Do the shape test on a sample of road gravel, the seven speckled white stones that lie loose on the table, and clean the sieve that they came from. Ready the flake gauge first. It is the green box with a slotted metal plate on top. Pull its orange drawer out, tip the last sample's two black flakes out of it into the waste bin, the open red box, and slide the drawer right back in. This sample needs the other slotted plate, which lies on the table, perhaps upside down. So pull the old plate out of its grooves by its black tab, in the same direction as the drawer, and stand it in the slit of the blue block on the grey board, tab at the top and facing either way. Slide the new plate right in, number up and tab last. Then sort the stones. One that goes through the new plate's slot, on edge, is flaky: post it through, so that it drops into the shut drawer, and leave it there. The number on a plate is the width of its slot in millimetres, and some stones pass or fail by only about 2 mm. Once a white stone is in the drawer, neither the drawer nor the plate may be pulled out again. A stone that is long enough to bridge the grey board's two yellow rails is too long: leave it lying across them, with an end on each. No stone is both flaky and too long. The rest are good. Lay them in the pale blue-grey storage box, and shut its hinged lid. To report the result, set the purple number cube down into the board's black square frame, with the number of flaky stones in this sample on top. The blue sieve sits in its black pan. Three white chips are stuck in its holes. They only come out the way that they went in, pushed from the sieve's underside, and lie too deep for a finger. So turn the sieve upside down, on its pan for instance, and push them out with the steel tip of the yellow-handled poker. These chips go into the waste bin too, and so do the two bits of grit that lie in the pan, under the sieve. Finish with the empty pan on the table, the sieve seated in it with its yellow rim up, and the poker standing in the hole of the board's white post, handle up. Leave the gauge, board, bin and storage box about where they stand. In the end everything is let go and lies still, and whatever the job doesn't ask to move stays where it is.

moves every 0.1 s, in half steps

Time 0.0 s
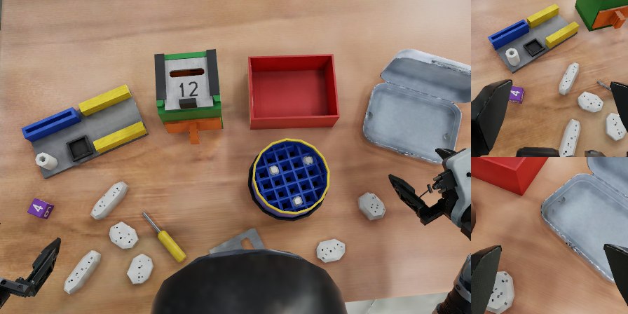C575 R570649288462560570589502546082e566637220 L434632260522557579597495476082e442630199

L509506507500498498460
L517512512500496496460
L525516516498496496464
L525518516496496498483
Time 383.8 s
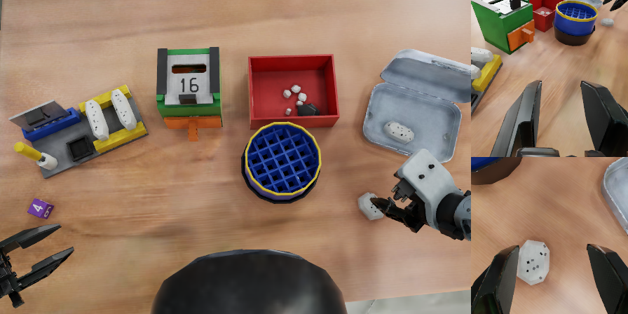C575 R561658279458581541574505567053e586582233 L446634257578534552557493418032e433606194

R499514464497508488500
R499514466495506489500
R499514468495504491500
R501514468495504493500
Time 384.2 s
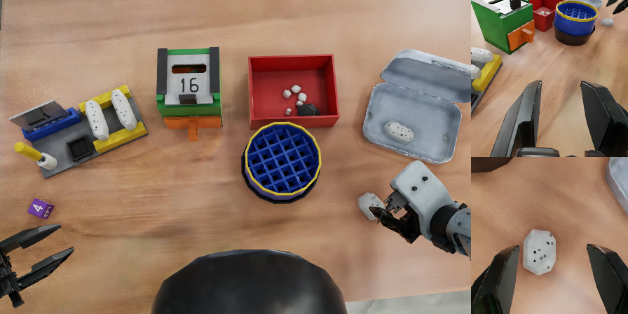C575 R561659276464583543576500565053e585581232 L446634257578534552557493418032e433606194

R501512468495504493500
R501512470495504493500
R498510474495504493500
R500510478494504495500
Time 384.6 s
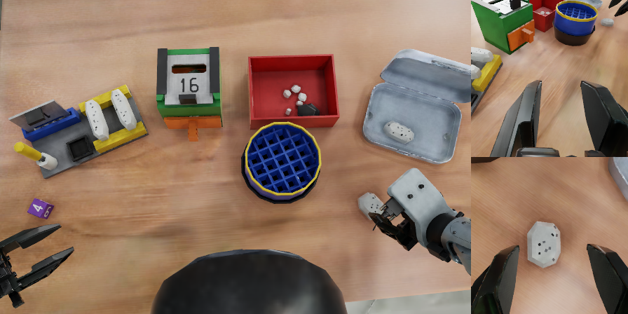C575 R561660273468584544578496563053e585580231 L446634257578534552557493418032e433606194

R500508480494502499500
R500508482
R500508484
R501506486
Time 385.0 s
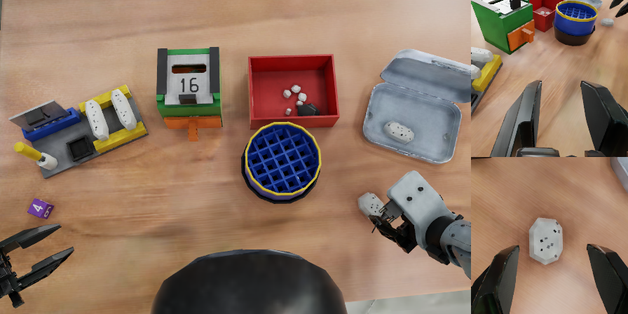C575 R561660272469584544578497562053e585580231 L446634257578534552557493418032e433606194

R501504488
R499504492
R498502496
hold
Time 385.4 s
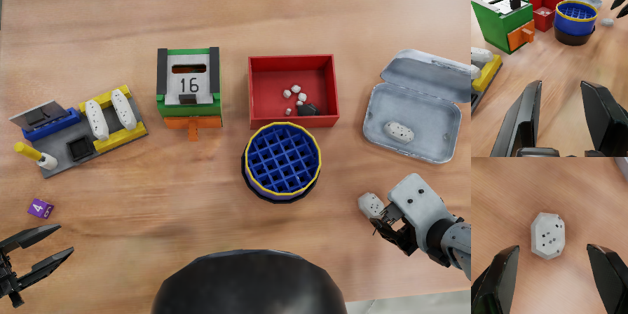C575 R562661271469585543578498562053e585580231 L446634257578534552557493418032e433606194

hold
hold
hold
R496510502
R494520503
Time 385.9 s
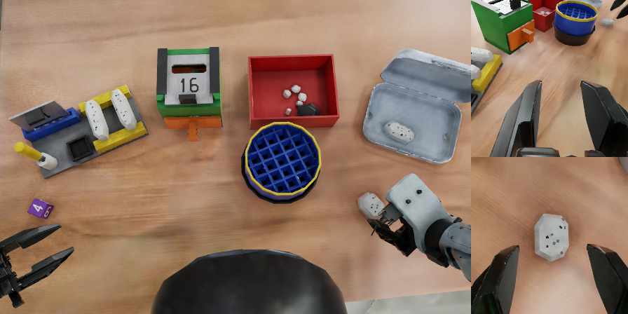C575 R560661271467585542578499563053e585581232 L446634257578534552557493418032e433606194

R493532507
R497538510
R499536510
R503532508
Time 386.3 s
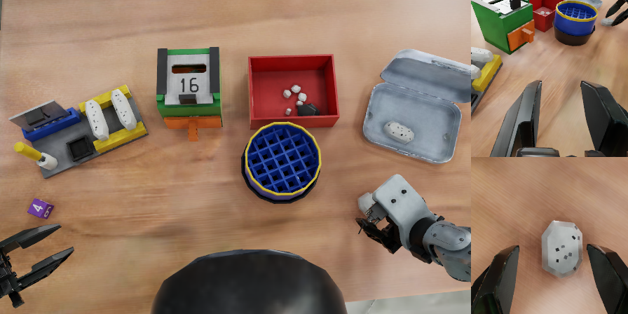C575 R558667272466584542578500563053e587587235 L446634257578534552557493418032e433606194

R507524509
R505522507
R508512505500500496460
R506506503500500496460
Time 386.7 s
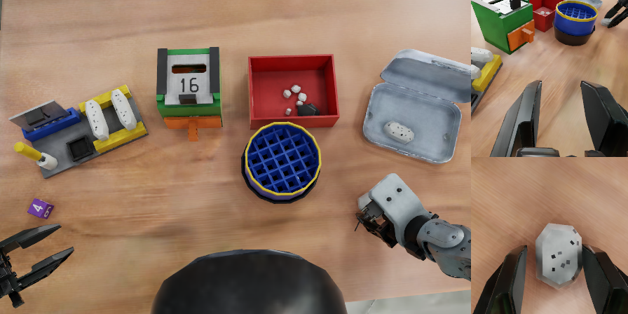C575 R558670274467584543578499563037e587589237 L446634257578534552557493418032e433606194

R504504498498500498460
R504504498498500498466
R504504498498500498466
R504504498500500498466
R504490498
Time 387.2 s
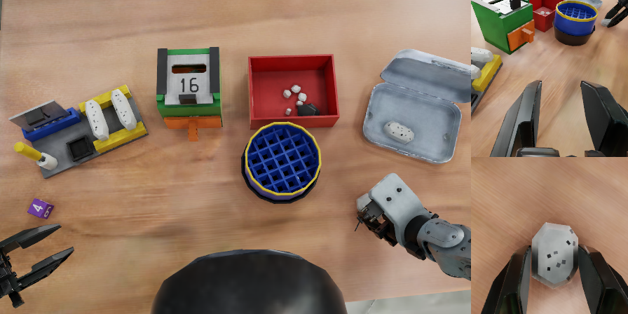C575 R558670274467584542578499563034e587589236 L446634257578534552557493418032e433606194

R504476496
R502454496
R492436501
R492452503
